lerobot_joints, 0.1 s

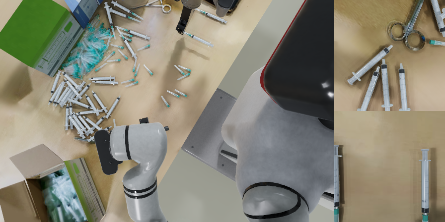R joints 44 85 -130 -87 -108 -73 42, 308 -151 39, 0 21 -98, -10 97 21, 4. L joints -24 -103 112 116 138 111 -280, 223 186 59, 2 -3 -100, 73 -69 4, 18. Camera 182 154 754, 4 -8 -100, -85 -53 1
{"right_j1.pos": 43.6, "right_j2.pos": 84.9, "right_j3.pos": -130.0, "right_j4.pos": -86.6, "right_j5.pos": -108.3, "right_j6.pos": -73.1, "right_j7.pos": 41.6, "right_grip.pos": 6, "left_j1.pos": -24.0, "left_j2.pos": -102.9, "left_j3.pos": 112.1, "left_j4.pos": 116.3, "left_j5.pos": 137.8, "left_j6.pos": 111.3, "left_j7.pos": -280.4, "left_grip.pos": 27}

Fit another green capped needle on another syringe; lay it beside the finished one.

{"right_j1.pos": 38.1, "right_j2.pos": 78.5, "right_j3.pos": -128.7, "right_j4.pos": -86.0, "right_j5.pos": -105.4, "right_j6.pos": -72.6, "right_j7.pos": 33.8, "right_grip.pos": 0, "left_j1.pos": -23.2, "left_j2.pos": -102.8, "left_j3.pos": 111.7, "left_j4.pos": 115.6, "left_j5.pos": 138.9, "left_j6.pos": 112.7, "left_j7.pos": -282.8, "left_grip.pos": 26}
